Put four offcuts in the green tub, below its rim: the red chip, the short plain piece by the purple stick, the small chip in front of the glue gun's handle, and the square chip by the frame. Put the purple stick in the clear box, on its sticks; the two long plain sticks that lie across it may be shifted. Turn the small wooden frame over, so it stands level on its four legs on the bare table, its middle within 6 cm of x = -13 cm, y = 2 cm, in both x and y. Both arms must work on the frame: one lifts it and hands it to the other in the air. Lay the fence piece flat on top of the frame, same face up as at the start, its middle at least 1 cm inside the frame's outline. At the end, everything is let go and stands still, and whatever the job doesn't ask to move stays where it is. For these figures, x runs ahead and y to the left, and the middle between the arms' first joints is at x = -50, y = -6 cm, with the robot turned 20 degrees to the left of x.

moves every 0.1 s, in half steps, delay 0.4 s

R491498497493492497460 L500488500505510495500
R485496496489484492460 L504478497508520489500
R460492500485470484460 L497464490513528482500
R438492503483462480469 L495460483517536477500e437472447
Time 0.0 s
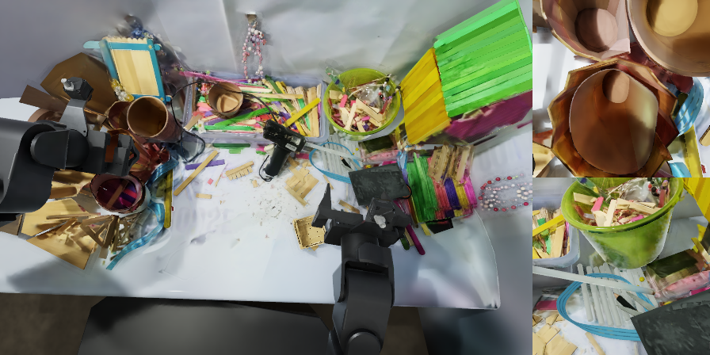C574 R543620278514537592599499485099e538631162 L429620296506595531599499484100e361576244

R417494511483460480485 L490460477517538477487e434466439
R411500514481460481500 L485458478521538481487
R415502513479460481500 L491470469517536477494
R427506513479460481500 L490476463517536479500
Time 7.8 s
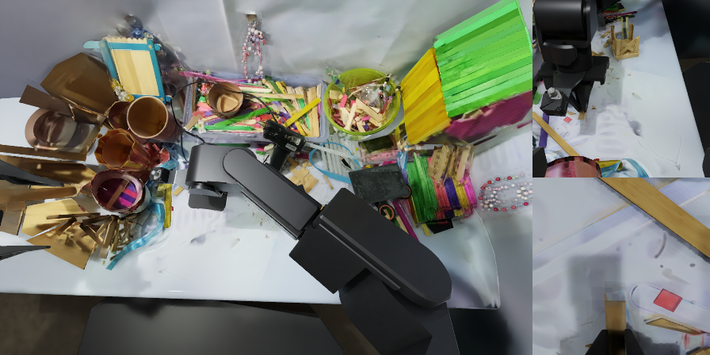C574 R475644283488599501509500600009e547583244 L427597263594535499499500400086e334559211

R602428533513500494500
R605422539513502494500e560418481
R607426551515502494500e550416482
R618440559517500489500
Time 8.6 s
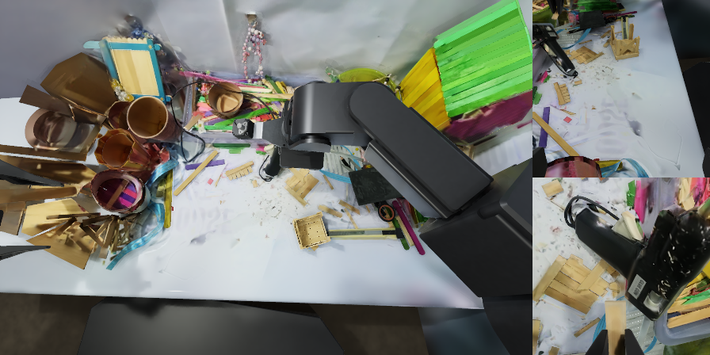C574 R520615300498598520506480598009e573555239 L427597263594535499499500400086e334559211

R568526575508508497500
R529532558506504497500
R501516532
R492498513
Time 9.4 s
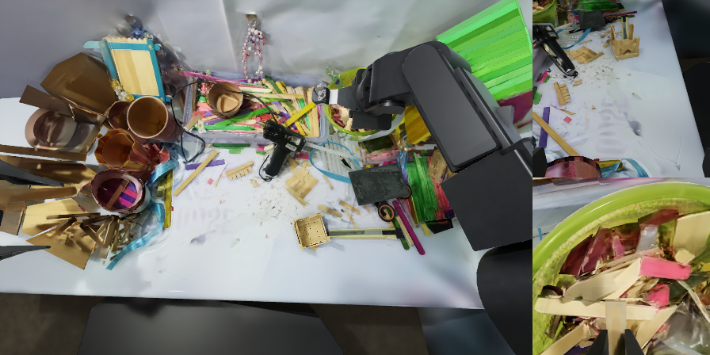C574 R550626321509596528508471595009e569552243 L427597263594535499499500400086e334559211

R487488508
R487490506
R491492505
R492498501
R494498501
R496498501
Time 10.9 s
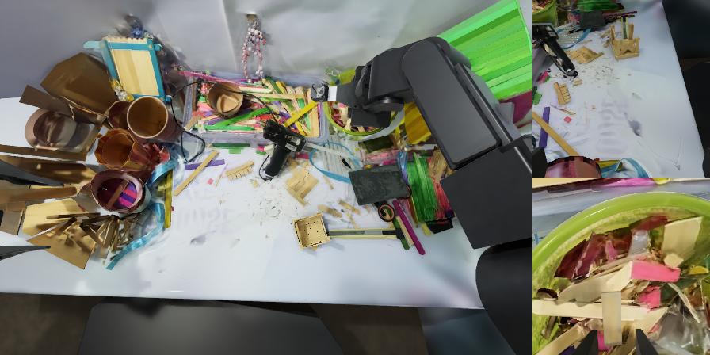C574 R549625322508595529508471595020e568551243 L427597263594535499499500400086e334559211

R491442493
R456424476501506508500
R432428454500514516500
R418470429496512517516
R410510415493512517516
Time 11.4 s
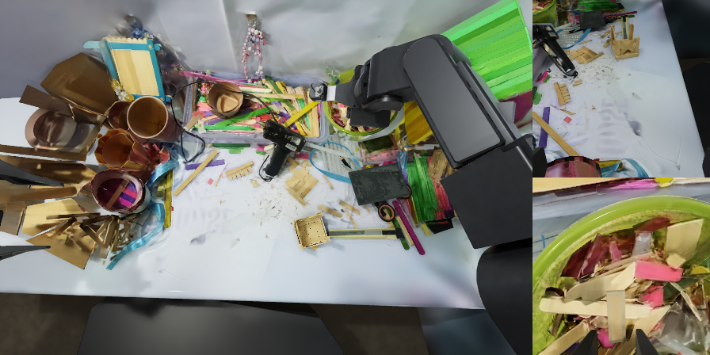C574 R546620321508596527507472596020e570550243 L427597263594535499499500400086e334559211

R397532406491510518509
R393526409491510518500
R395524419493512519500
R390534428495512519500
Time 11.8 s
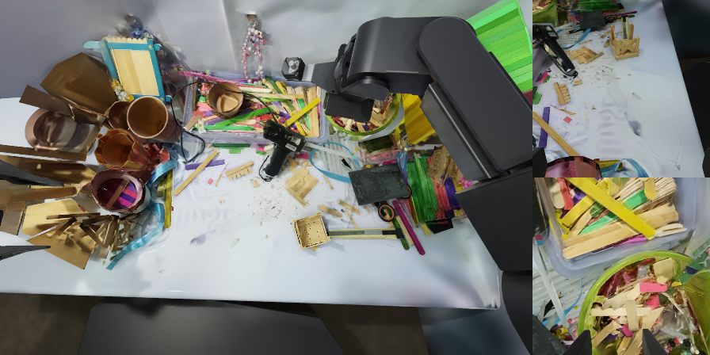C574 R528609312500596527525474593034e574552239 L427597263594535499499500400086e334559211

R385558433491512520500e467548511
R370568441491510522500e450550520
R383584451490508516500
R392602458488510516500
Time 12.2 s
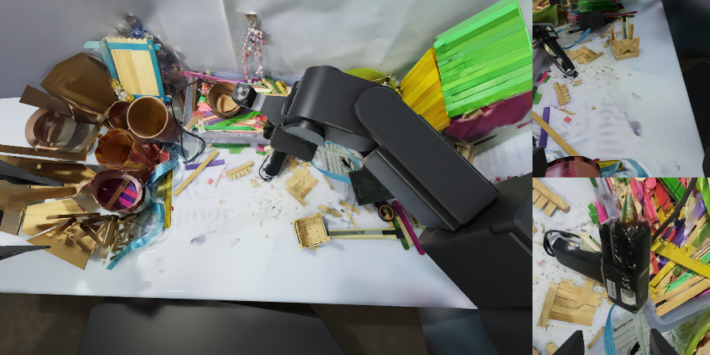C574 R509613298491597524541482589035e573562238 L427597263594535499499500400086e334559211

R404616466486514514500
R414616477488516514500
R454594491493510505500
R487576494493504497500
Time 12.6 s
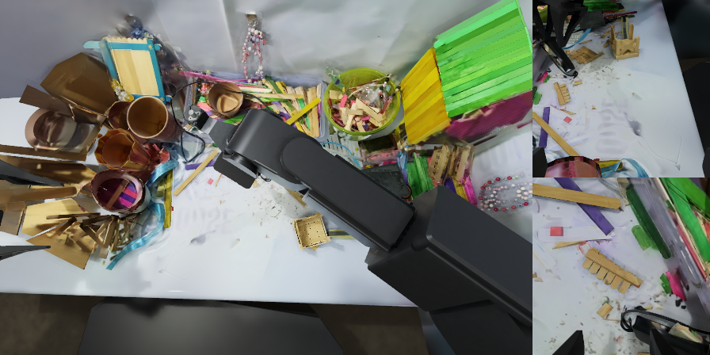C574 R484625291477595522552493585035e563573241 L427597263594535499499500400086e334559211

R509552505497504496500
R507542503
R501538494
R500534490495500495500
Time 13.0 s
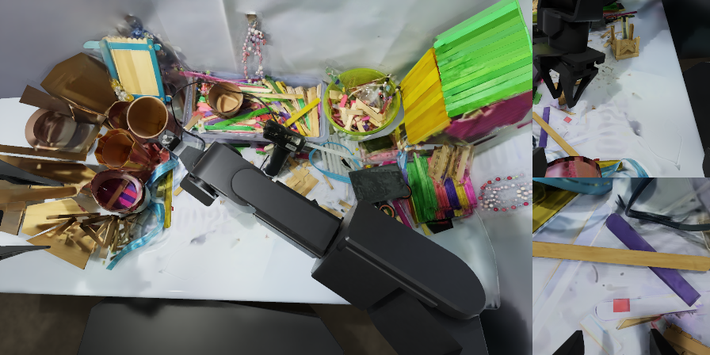C574 R470640289471594520557501582035e553584241 L427597263594535499499500400086e334559211

R502528490495500497500
R505522491
R507522491
R507522491
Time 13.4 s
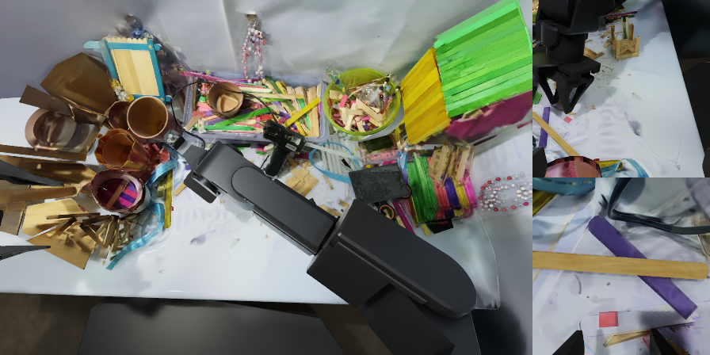C574 R470642291471593521558500581035e551585241 L427597263594535499499500400086e334559211

R507522491
R505518491
R503510495
R502504500
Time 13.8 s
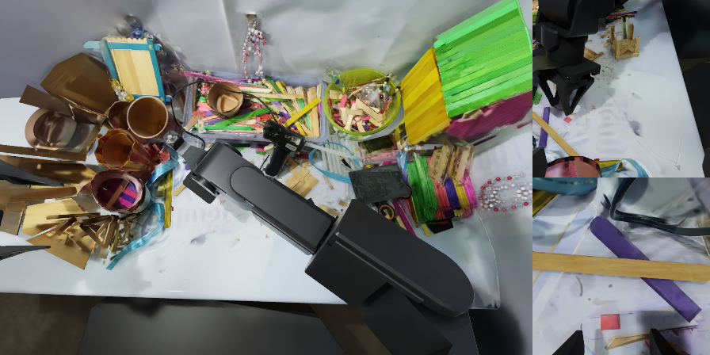C574 R470643291471594520558500581035e551585241 L427597263594535499499500400086e334559211

hold
hold
hold
hold
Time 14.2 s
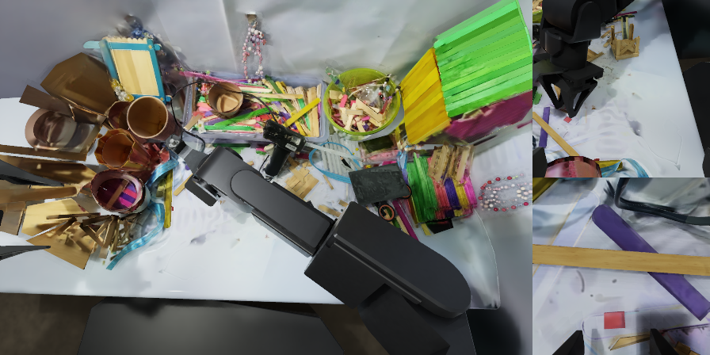C574 R471645290472594519558501581035e551586241 L427597263594535499499500400086e334559211

R496510499500494500500
R490518500500490500500
R492520501500494498500
R490516502
R492512501
R494514499
R496512499
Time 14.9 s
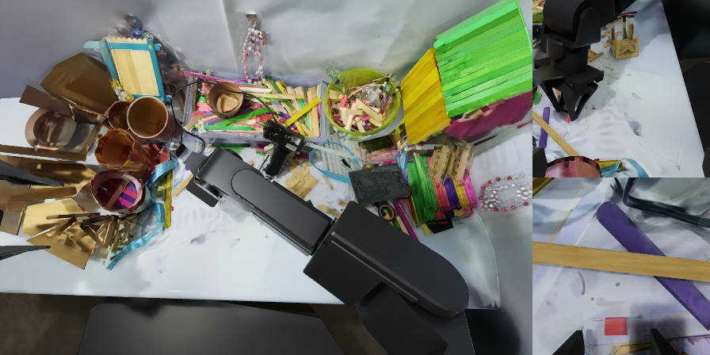C574 R470648290472594518555501584035e550586241 L427597263594535499499500400086e334559211

R494508499
R496508499498498500495
R496508499498498500495
R496508499498500500494
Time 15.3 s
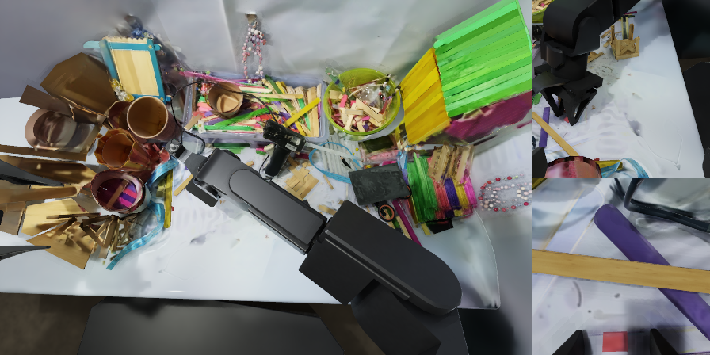C574 R470650290472594518554500584035e549587242 L427597263594535499499500400086e334559211

R493508495498500500494
R493508495498500500494
R491508493498500500494
R491508491498498500494
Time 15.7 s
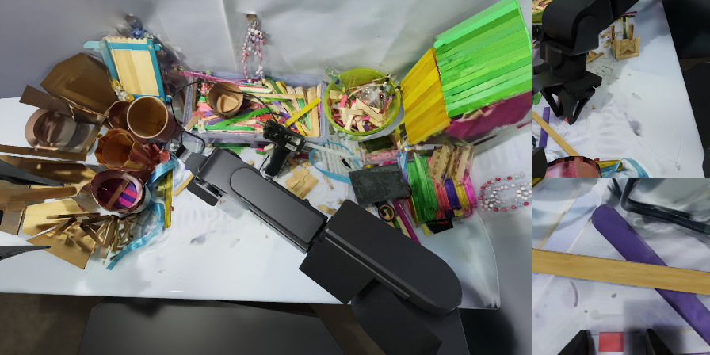C574 R470650290472594518554500584029e549586242 L427597263594535499499500400086e334559211

R490508489498498500494
R490508489498498500494
R490508489498498500494
R492508489498498500494
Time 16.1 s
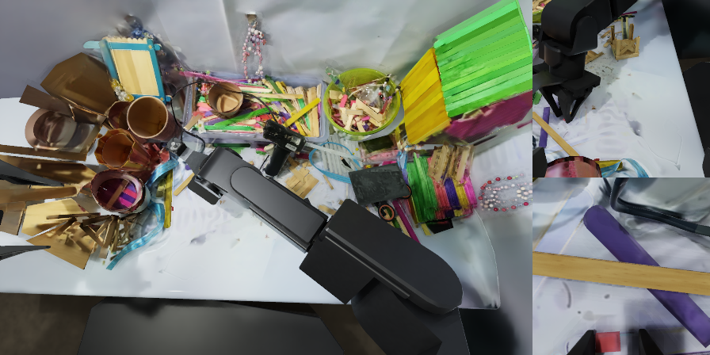C574 R470650291472594519554500584021e549586242 L427597263594535499499500400086e334559211

R492508489498498500494
R493508491498500500495
R492508489496498501495
R492508489496498501495
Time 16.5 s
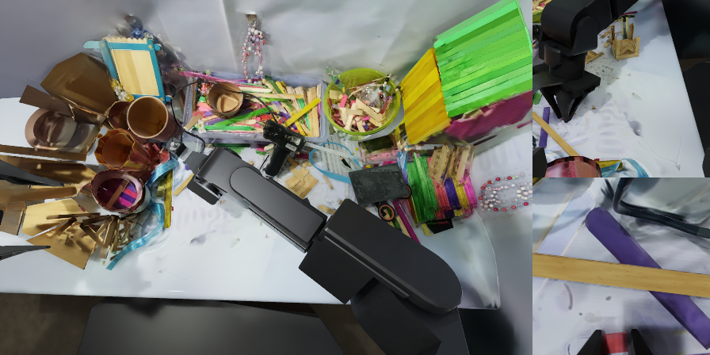C574 R470650291472594519554499584014e548586242 L427597263594535499499500400086e334559211

R493508491498498500495
R493508491498498500507
R493508491
R493508491
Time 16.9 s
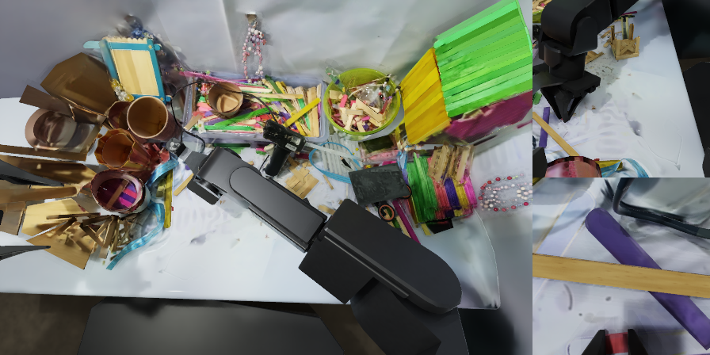C574 R470650291472594519554499584012e548586242 L427597263594535499499500400086e334559211

R493508491
R493508491
R493508491
R493508491
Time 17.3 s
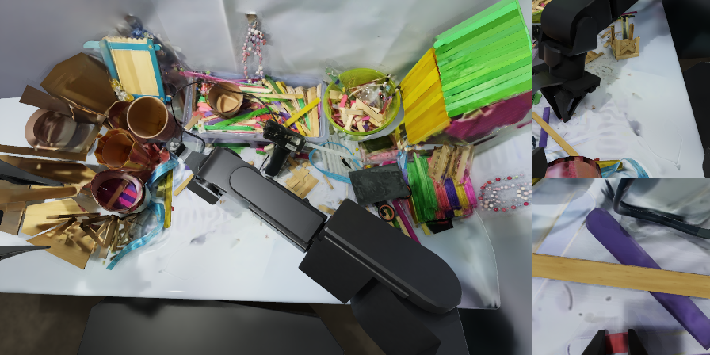C574 R470650291472594519554499584012e549586242 L427597263594535499499500400086e334559211

R493508491
R504482489
R519456489498500498500
R557426501501500496500
R594404520507502493500
R628396543513506490500
R623402540513504490500
R615412527508504489500
R615412527509504491500
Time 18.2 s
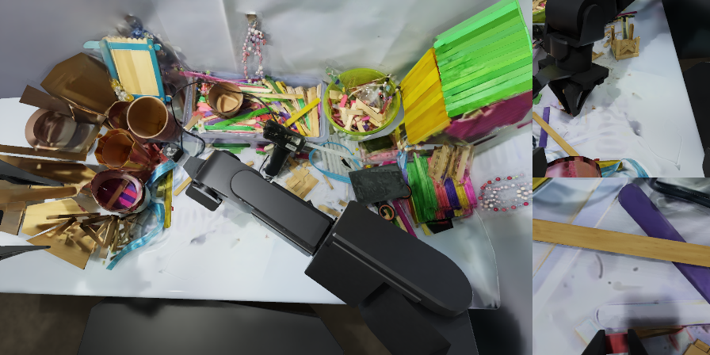C574 R477643288477596515552499585012e555582241 L427597263594535499499500400086e334559211

R620410532511504490500
R627412535510506488500
R625424540510506488500
R629434547510506488500
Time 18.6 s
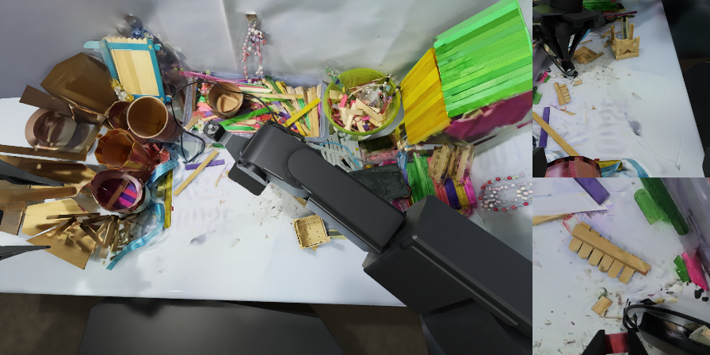C574 R497631292485597519553492584012e568572238 L427597263594535499499500400086e334559211

R635460560508510487500e534438483
R640476572510512486500e521446491
R639502574507510483500
R633522575506512485500
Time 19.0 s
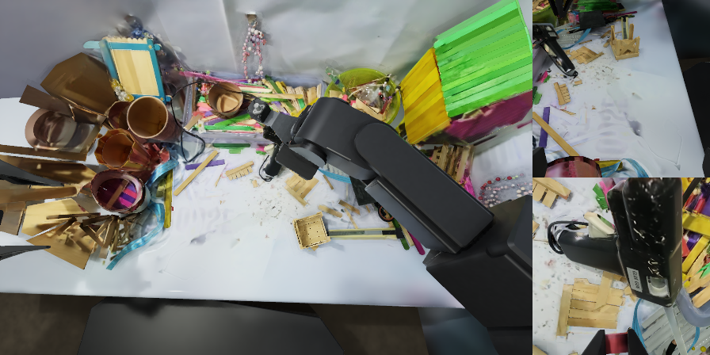C574 R521618298494597523550483585012e579561233 L427597263594535499499500400086e334559211

R605534563502514490500
R569534554503510493500
R524512535
R506494515
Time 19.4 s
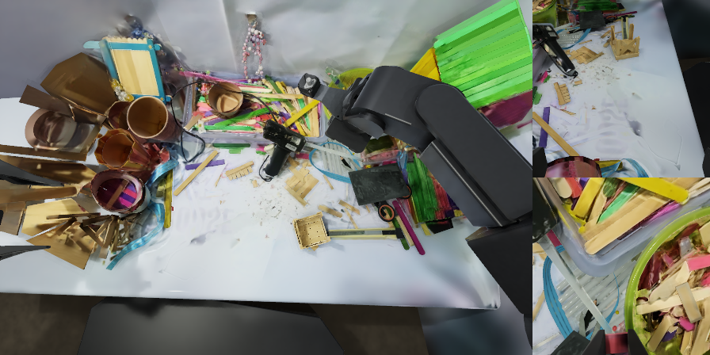C574 R545620311503596528550474583012e580554234 L427597263594535499499500400086e334559211

R505486505
R503486506
R503484506
R503484506
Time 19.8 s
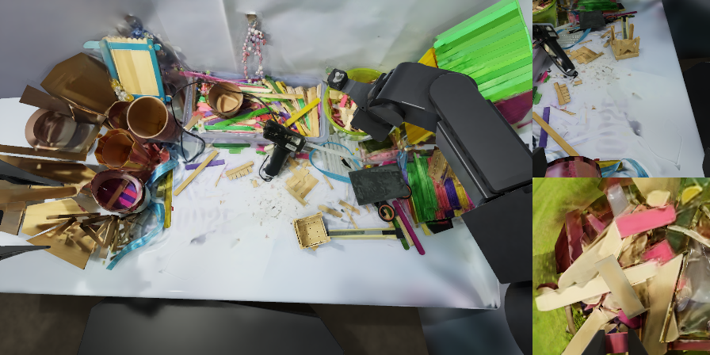C574 R553626317507596528552472581012e577555236 L427597263594535499499500400086e334559211

R503486506
R503488506
R502492502
R502494502
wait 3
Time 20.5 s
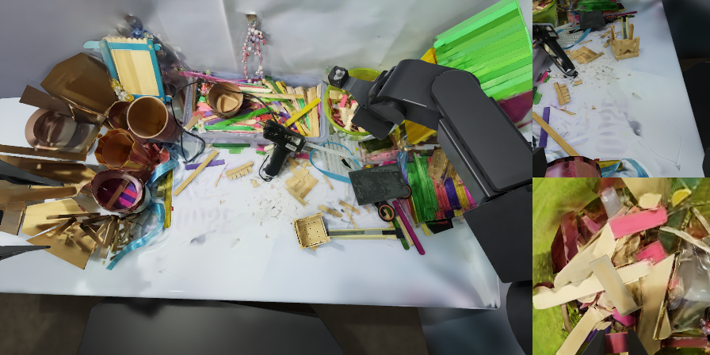C574 R553625318507595529552472580012e577554237 L427597263594535499499500400086e334559211

hold
hold
R500500500500500500514
R500500500500500500513
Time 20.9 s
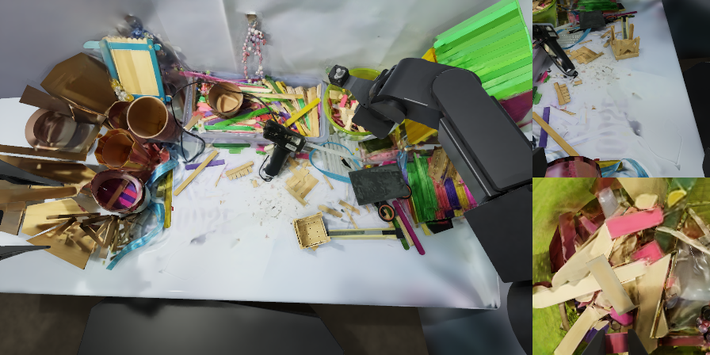C574 R553624318507595529552471580012e577554237 L427597263594535499499500400086e334559211

R500500500500500500508
hold
hold
hold
R495472497
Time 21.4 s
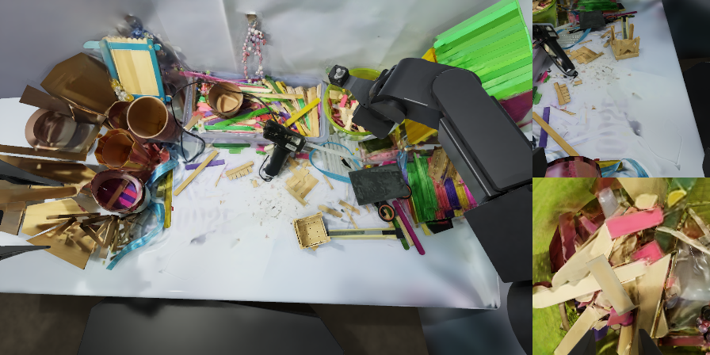C574 R553624318507595529552471580023e577554237 L427597263594535499499500400086e334559211

R491442491
R458430474498482498500
R438440453493466493500
R408480429488456490511
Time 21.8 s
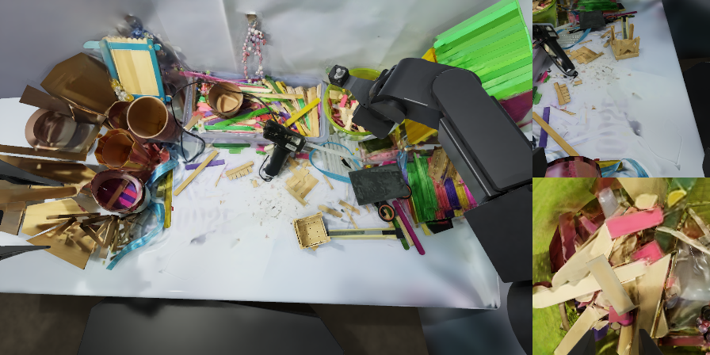C574 R554624318508596528553472580023e578553236 L427597263594535499499500400086e334559211

R392512415486452490511
R385536410482450489506
R382544415482450489500
R371558424480446489500
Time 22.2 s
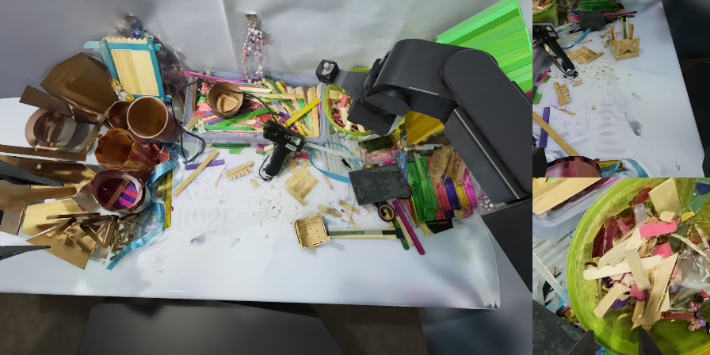C574 R543612311508596525536473589028e579549236 L427597263594535499499500400086e334559211

R364568430478442489500
R375578450480450489500
R387584465482454489500e390518561
R404594478482458487500e381522555
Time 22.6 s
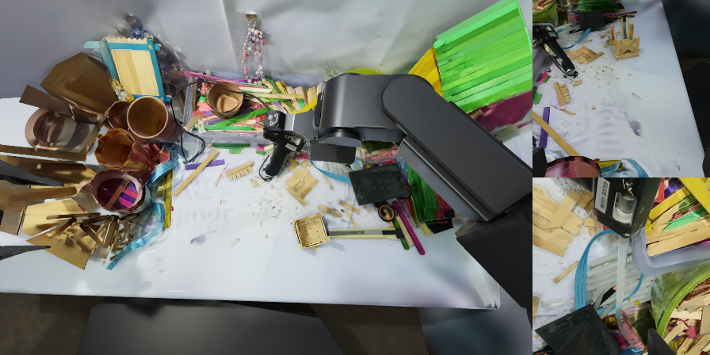C574 R526616298510598519508480598033e575550239 L427597263594535499499500400086e334559211

R424592489485460482500
R460572500491482491500
R493568493493498495500
R516552496495504497500
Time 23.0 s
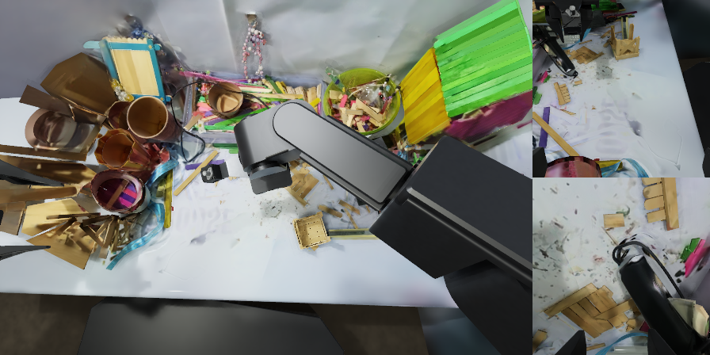C574 R502629288511599510470494595033e558554249 L427597263594535499499500400086e334559211

R516540496
R511530494
R507524491
R507520491
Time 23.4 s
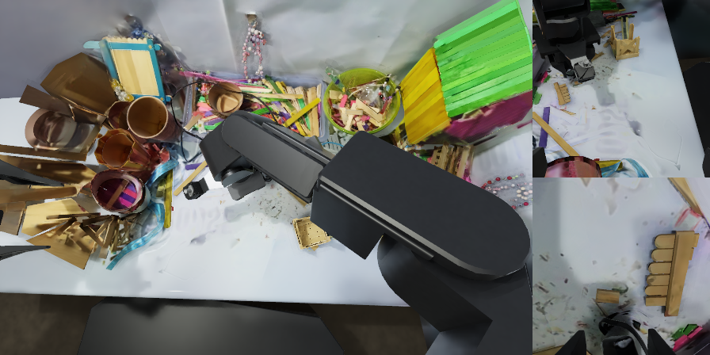C574 R494641289515599508457499590033e544559254 L427597263594535499499500400086e334559211

R505518493
R505516491
R505516491
R502516490
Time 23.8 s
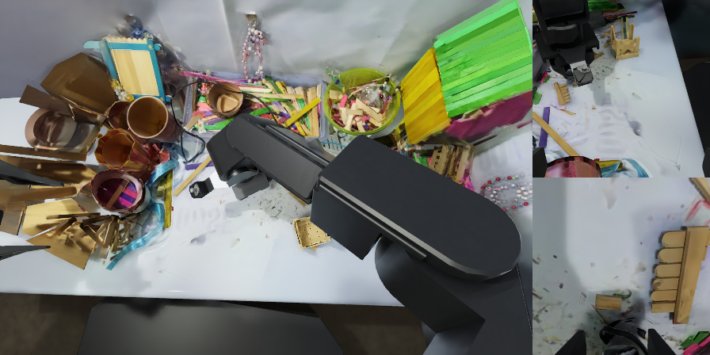C574 R495643289515598508458499591033e544560254 L427597263594535499499500400086e334559211

R503514493
R502506498
hold
hold
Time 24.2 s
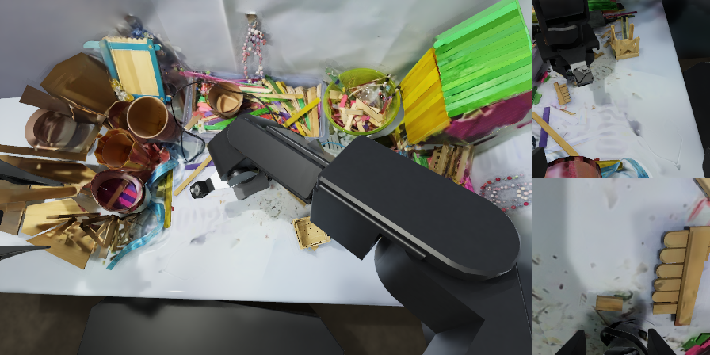C574 R495645289516599507458500591033e544561253 L427597263594535499499500400086e334559211

hold
R495504497500512500500
R493510495500524500500
R495516491498518502500
R495516491498512502500
R500512498500508500500
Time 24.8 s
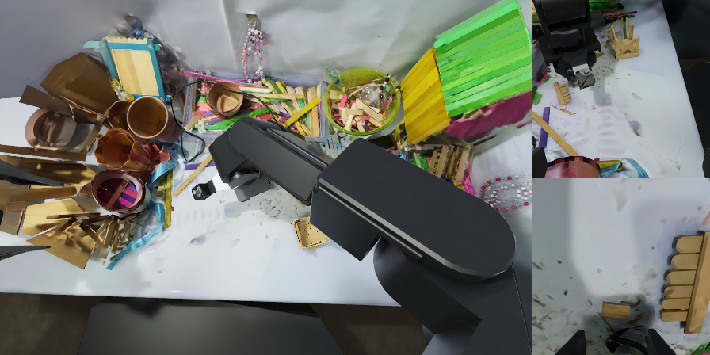C574 R496645289517598507460501592033e544562253 L427597263594535499499500400086e334559211

R500512500
R500514502
R498516500
R496510499
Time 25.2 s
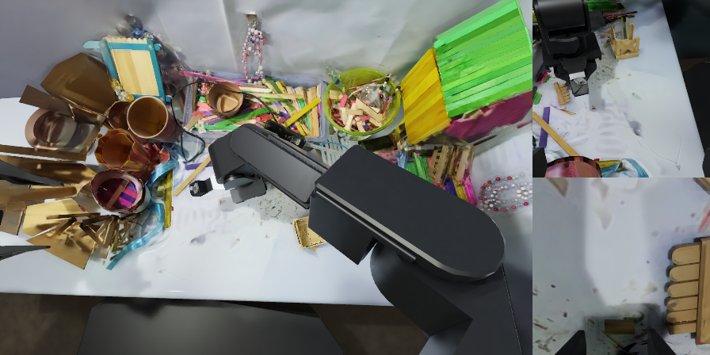C574 R495648288518598505471501596033e544564253 L427597263594535499499500400086e334559211

R494506499
R494506499498498502495
R494506499498500502495
R493506497500500500494
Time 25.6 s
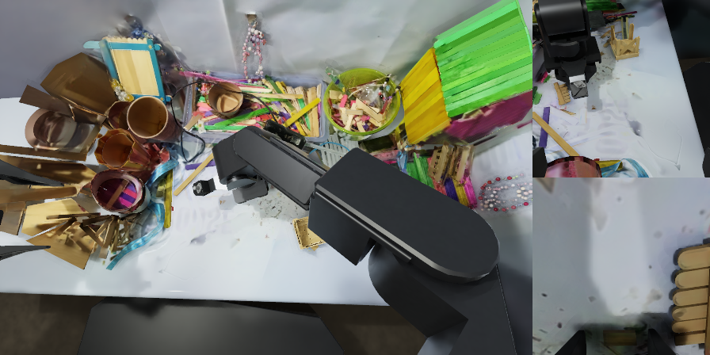C574 R496650288518598505472501596033e543565252 L427597263594535499499500400086e334559211

R493506495498500500494
R493506493498498500494
R495506493498498500494
R497506490498498500494
